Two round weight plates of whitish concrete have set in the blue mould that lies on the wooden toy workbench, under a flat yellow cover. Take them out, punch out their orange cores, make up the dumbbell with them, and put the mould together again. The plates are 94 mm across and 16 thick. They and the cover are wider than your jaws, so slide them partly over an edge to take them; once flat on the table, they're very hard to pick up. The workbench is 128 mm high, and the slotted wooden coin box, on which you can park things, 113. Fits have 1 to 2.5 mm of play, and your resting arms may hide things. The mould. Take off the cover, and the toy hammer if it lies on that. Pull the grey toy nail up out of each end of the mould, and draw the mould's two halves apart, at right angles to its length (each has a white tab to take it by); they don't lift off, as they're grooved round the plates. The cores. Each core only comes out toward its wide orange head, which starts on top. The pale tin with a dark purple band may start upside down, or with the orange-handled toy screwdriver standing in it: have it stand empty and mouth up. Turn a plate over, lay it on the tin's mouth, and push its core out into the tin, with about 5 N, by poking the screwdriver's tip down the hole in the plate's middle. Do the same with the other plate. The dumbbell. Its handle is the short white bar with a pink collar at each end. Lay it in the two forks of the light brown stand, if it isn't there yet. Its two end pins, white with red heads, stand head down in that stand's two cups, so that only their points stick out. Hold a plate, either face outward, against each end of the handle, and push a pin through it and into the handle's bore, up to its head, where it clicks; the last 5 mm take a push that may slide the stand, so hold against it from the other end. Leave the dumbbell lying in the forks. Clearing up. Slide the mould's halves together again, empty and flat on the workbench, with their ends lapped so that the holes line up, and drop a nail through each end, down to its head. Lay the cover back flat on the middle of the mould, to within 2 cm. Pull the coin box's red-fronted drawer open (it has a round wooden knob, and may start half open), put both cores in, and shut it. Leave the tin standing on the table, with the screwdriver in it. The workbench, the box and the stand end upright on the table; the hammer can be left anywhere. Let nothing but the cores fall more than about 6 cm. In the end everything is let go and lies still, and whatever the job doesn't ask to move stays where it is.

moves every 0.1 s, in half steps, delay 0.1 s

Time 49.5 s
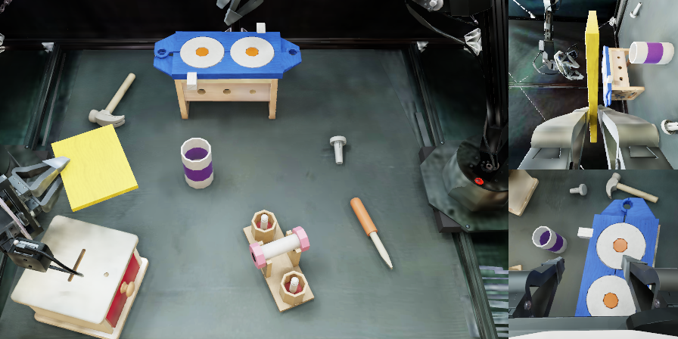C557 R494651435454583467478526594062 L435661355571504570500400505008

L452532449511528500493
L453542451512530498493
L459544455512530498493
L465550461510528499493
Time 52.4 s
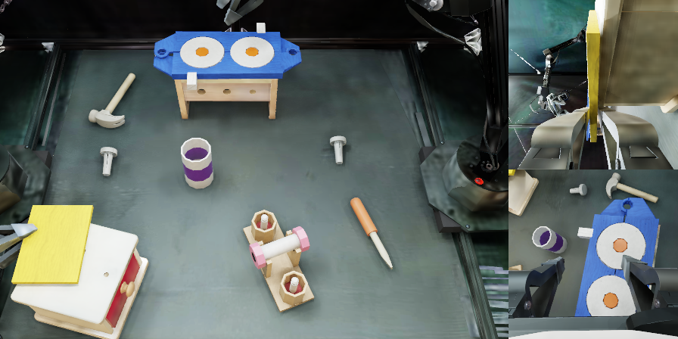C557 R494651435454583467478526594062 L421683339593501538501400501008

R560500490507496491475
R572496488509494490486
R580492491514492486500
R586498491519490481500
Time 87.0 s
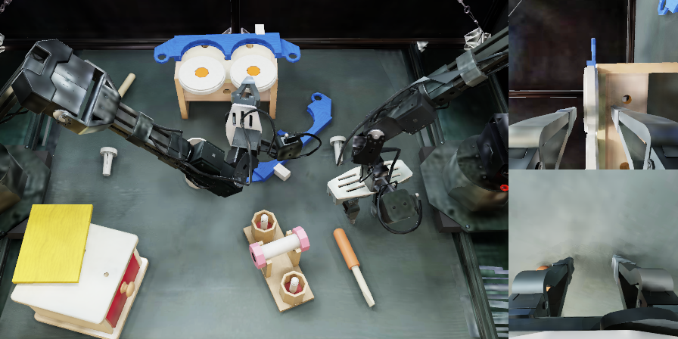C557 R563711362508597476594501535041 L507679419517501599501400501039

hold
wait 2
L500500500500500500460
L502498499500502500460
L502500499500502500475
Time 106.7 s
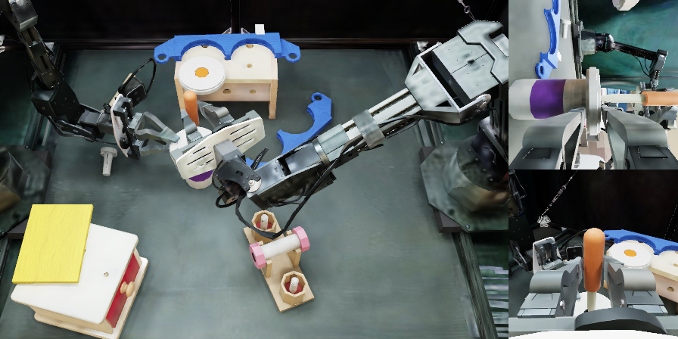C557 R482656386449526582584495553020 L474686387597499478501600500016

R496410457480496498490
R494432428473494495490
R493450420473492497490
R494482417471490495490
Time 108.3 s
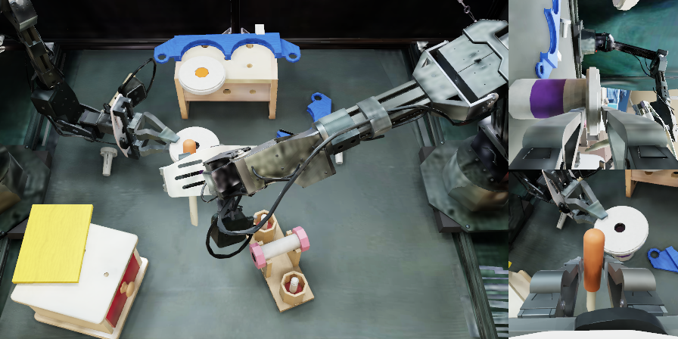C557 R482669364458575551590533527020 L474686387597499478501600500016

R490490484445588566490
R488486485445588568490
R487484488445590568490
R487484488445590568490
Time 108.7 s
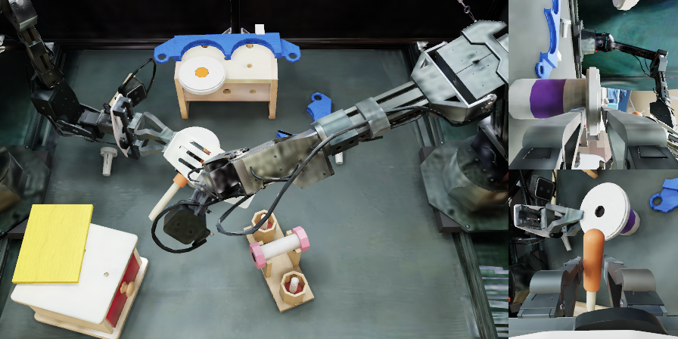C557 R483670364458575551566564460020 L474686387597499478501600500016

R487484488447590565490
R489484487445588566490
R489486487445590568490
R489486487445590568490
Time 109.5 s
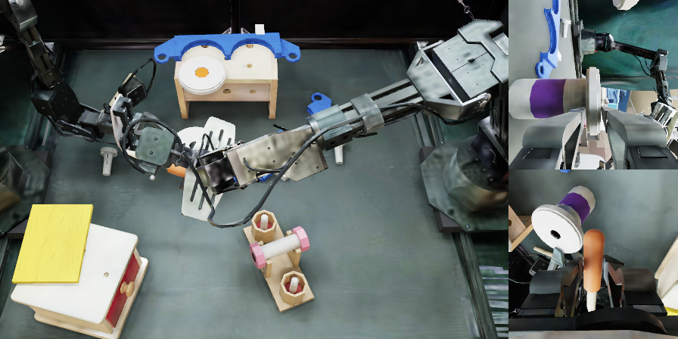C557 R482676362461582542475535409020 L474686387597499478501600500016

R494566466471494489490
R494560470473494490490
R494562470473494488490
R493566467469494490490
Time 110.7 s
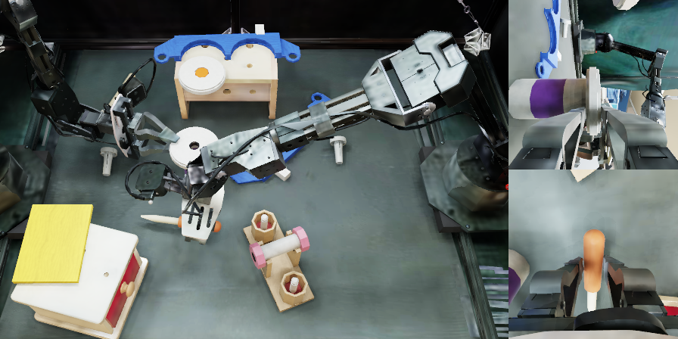C557 R484707355480598504486502401020 L474686387597499478501600500016

R483504483496498508490
R488506485498498505490
R489508487
R489508487
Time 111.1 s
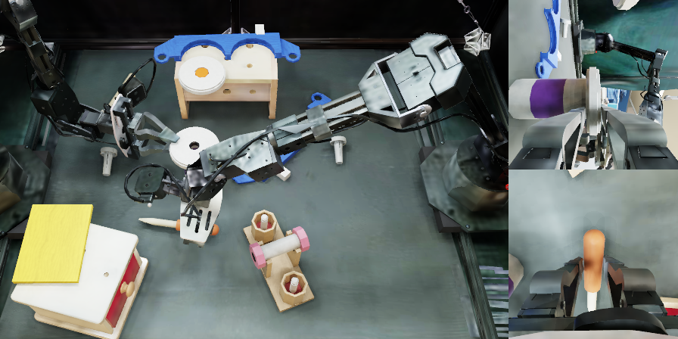C557 R483709354479598503487501401020 L474686387597499478501600500016

R489510487
R492506488
R492500488
R494500489
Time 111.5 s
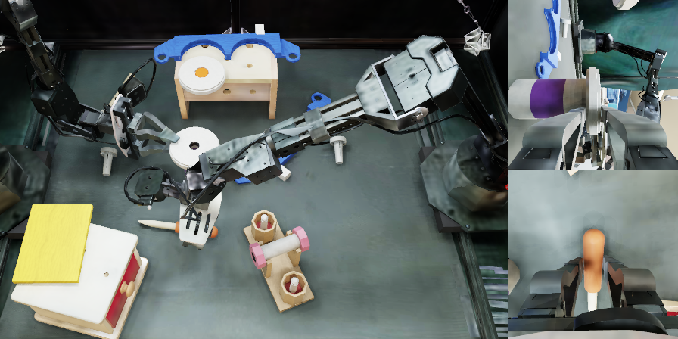C557 R482711354479598503487500401020 L474686387597499478501600500016

R495500487
R495500487
R494500489
R497500491
R497498491
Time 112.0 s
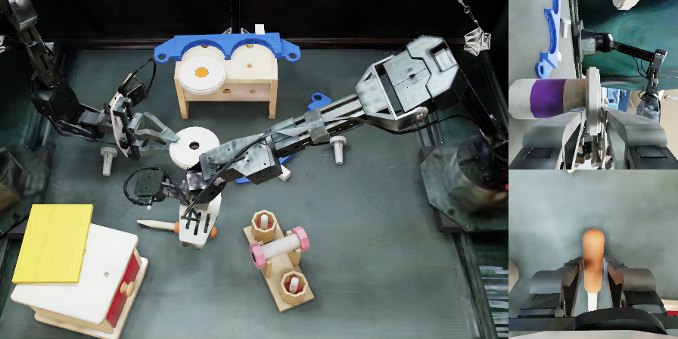C557 R482711354478597503487500401020 L474686387597499478501600500016

R497498491
R499498490
R497498492498500501521 L500500500500500500522
R499500492498500501521 L500500500500500500522
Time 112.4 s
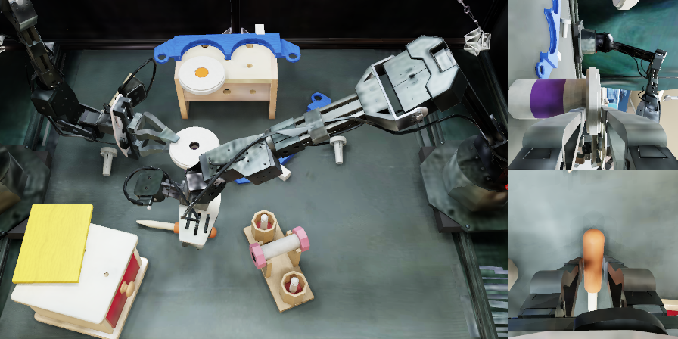C557 R482711354478597503487500401024 L474687387597499477501600500019

R498498494498500501515 L500500500500500500517
R497492499
R497492503
R496494501
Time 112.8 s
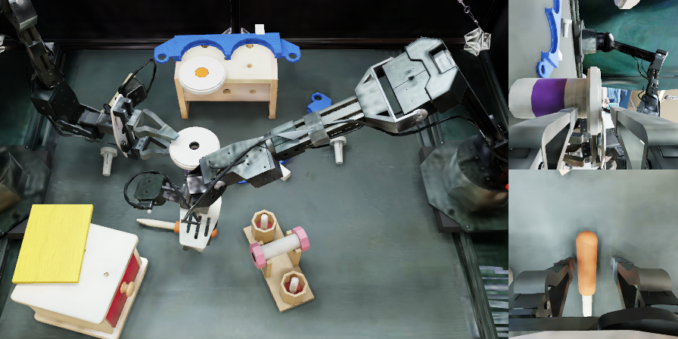C557 R482712353478598502487500401039 L474687387597499477501600500037

R497494503
R499464504499498504500 L480498505
R503434501500496506500 L460498508
R503434503500498506500 L463498511
R524438507500494511500 L473492501509502497500
R546442509499490515500 L481486488518510496500
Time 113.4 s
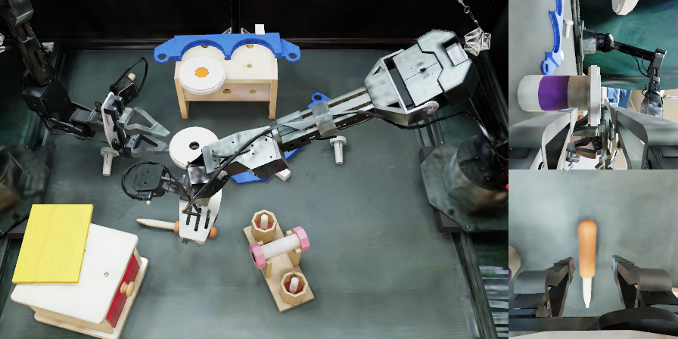C557 R483703353475597502489499401039 L469687388597499477501600501037

R555436511500490519500 L484482484521512495500
R560440513500490519500 L485482488524510496495
R567450515500488519500 L486484486526512495495
R572456513500486519500 L489484487528512495500
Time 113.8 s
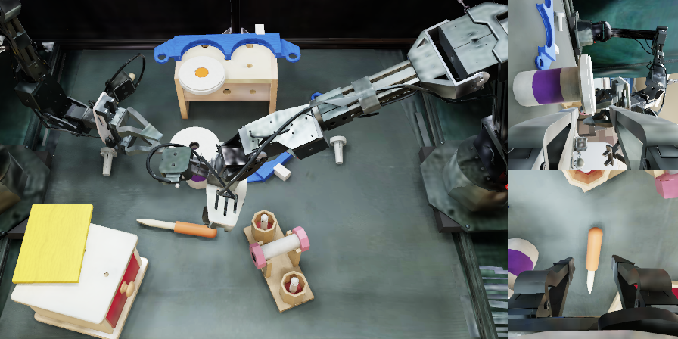C557 R493693355464593499496497400039 L467684385595500469504599513032

R553472511500492513500 L493488492520508497500
R555480511500492513500 L493488492520508497500
R569486514501490515500 L492486490524510496500
R580482516500488517500 L492484488528512495500
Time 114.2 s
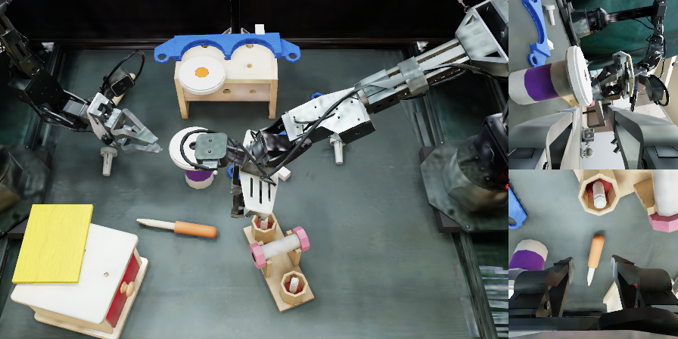C557 R503687357455589496502497400039 L465682382593503463507597525032

R557490512500492513500 L495488493520508495500
R557500512502492512500 L496488495520508495500
R571510515502490512500 L495488493524510496500
R583512518501488515500 L495484491528512495500
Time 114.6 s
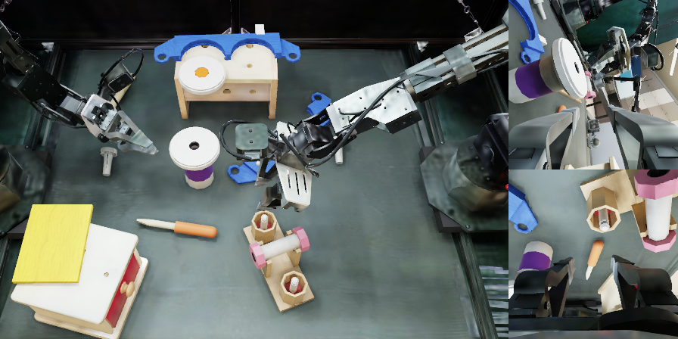C557 R514685358446584493508498400039 L464681379590506457511593535032

R560514513500492511500 L499488498521508495500
R560518515500494511500 L502486499523508494500
R572524517500492511500 L501484496525510493500
R583526520500490513500 L499482492529512492500
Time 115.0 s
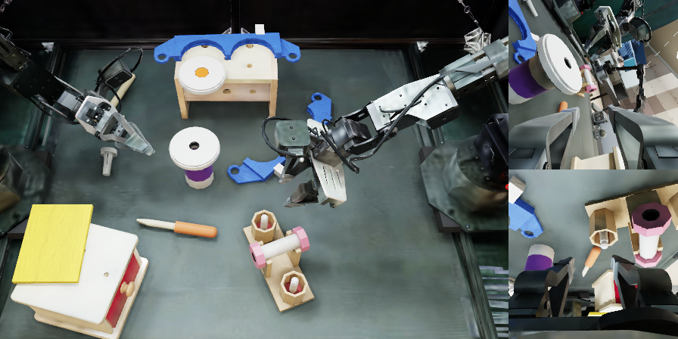C557 R525685360439578489516499401039 L462679377588510453514588545032

R558524516501496508500 L502486495521508495500
R531522510 L507484489527512493500
R513520506 L509484482535518492500
R510522503 L514482480541520490500
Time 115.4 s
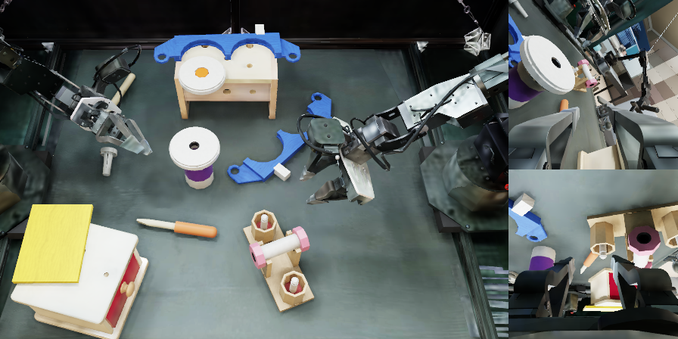C557 R531685362434575488518500402039 L462677374584515448521580556032

R508520504 L518484479544522491500
R508520504500500494500 L525488481544522491500
R507516502 L530488483543520489500
R506512504 L533492486543520489500
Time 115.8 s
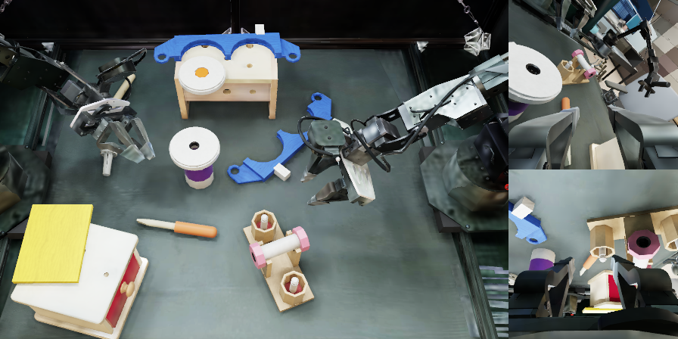C557 R532687362436575488518499402039 L464676370577525441532564570032

R503508503 L537492489543520489500
R501504502 L539494491543522489500
L540494492543520489500
L540494494543520489500
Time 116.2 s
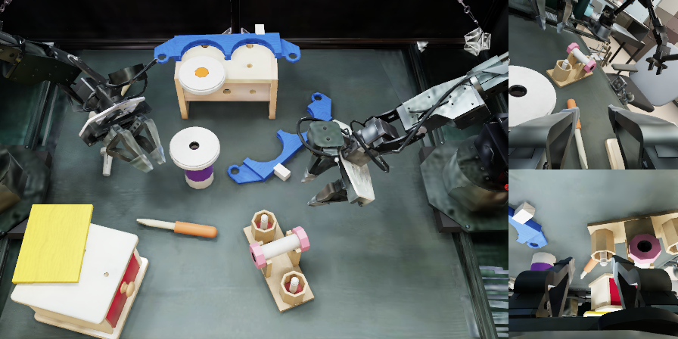C557 R532688362436576488518499402039 L469677367570537439544545578032

L543494496543520489500
L543496496540520488500
L544496497542520487500
L544496497541520490500
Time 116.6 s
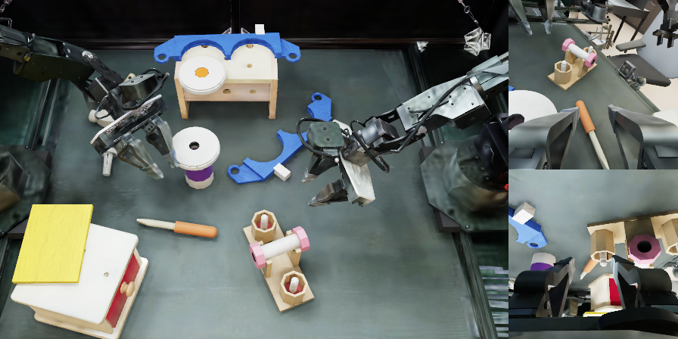C557 R533688362436576488518499402039 L474678365564549440556523579032

L545498497541520490500
L557502495535518490500
L569506491531516491500
L582510486519508493500
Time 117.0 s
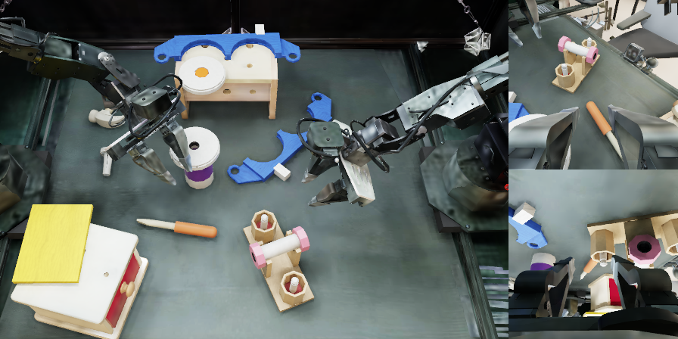C557 R533688362436576488518499402039 L481680363559559444566504575032

L590510483509502495500
L593510482
L569500491500498494500
L568502489500498494500
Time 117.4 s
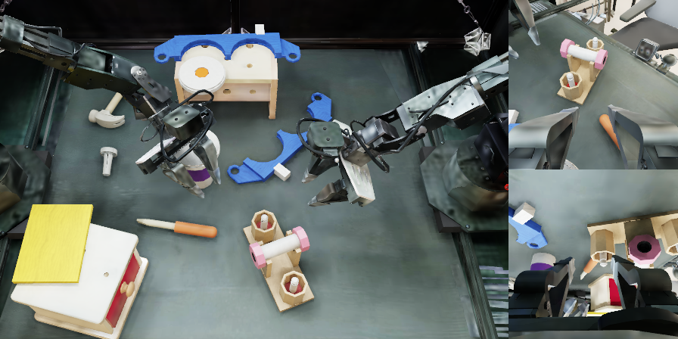C557 R533688362436576488518499402039 L493685359557561445568501573032

L579504489500496494500
L591508483500498494500
L569500484
L564504488
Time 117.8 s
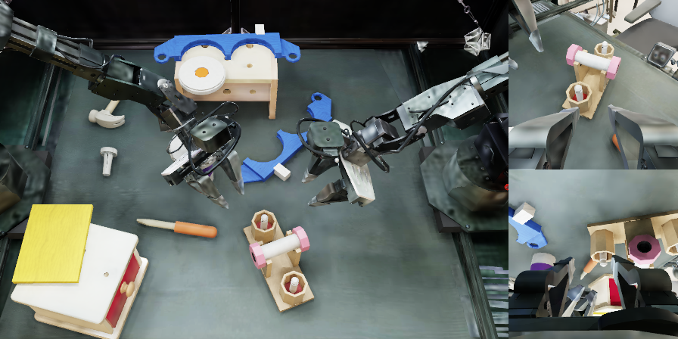C557 R533688362436576488518499402039 L503689356557561445569501573032

L564508490
L564510488
L557504488
L546498492
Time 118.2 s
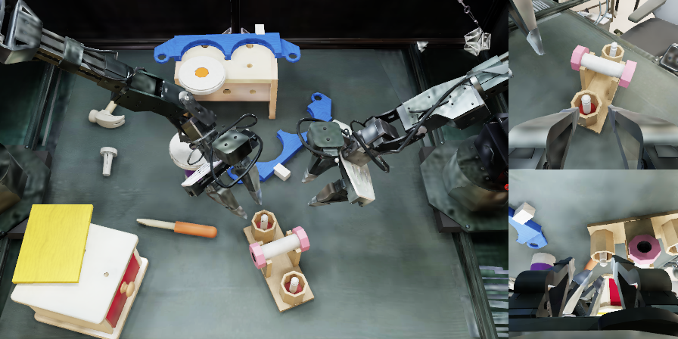C557 R533688362436576488518499402039 L511694355557561445568502573032

L535498496501498496500
L525500500500498494500
L522500501500498494500
L520498502500498494500
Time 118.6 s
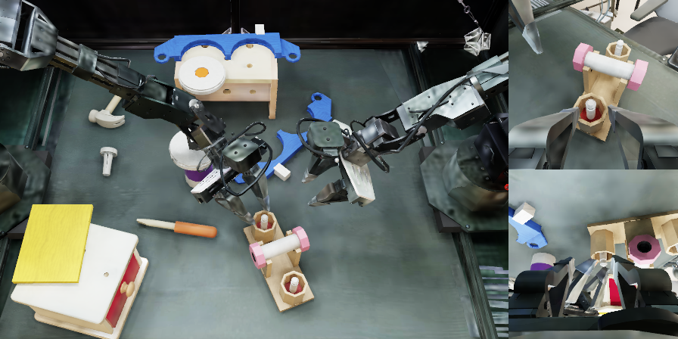C557 R533688362436576488518499402039 L513697354557561445568502573032

L519498500500498494500
L519500500
L517504500
L515506499
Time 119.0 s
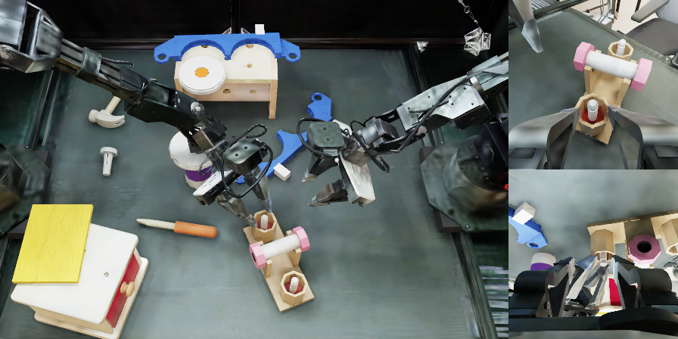C557 R533688362436576488518499402039 L515698354559559445568501573032

L511504500
L509502501
L509504501
L509504501
L509502501
L509502501
L509504501
L509504501
L509502501
L507504502
L506504500
L506500500
L509496501
L508496499
L509496497
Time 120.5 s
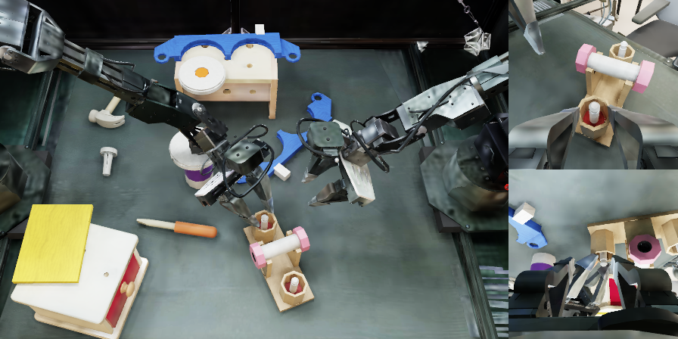C557 R533688362436576488518499402039 L515698354559559445568501574031

L509498497
L508498499
L508498499
L508498499
L510498499502500499468
L508498499502500499468
